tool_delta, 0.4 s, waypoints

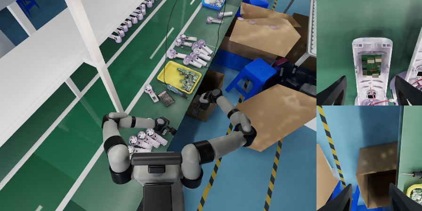R 284 1060 577, 5 100 8, -84 -1 54, 42. L 16 1197 475, -9 99 6, -56 0 -83, 55. Camera 1245, 0 87 49, 100 0 0

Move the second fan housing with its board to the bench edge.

R500500500500500500501 L504501521500500500499
